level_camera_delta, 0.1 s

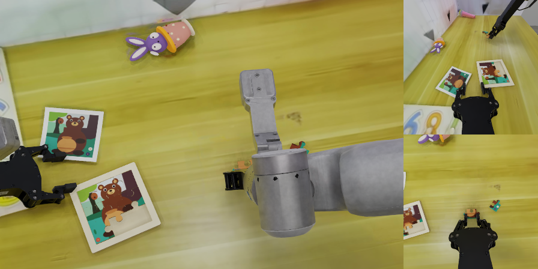R 73 851 314, -6 91 42, 99 0 15, 27. L -214 867 321, 76 57 32, 38 1 -93, 46. Camera 886, 0 91 41, 100 0 0

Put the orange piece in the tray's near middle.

R453498481500493500495 L500500500500500500499
